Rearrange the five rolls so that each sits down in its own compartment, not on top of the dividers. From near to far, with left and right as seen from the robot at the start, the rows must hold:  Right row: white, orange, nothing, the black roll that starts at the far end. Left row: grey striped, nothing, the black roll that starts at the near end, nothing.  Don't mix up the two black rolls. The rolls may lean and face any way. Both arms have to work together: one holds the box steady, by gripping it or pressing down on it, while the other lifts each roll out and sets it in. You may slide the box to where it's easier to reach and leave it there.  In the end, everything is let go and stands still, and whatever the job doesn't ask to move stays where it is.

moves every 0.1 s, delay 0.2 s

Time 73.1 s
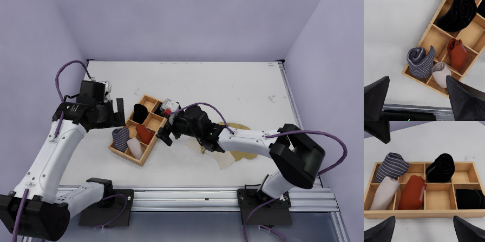C562 R479680337414532540542500591085 L433673337494586551599500511085

hold
R500503500
R500504499
R500504499
R500504499
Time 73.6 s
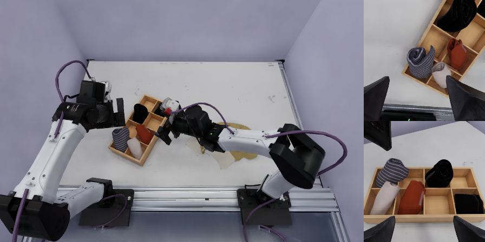C562 R478679338414530541542499591085 L433673337494586551599500511085

R500504499
R500504500
R500504500
R500504499
R500504500
R500504500
R500503500
R500503500
R501502500
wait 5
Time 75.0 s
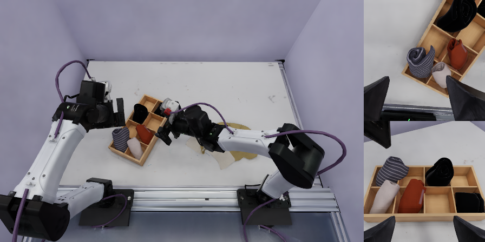C562 R479680338414531540542499591085 L433673337494586551599500511085

done
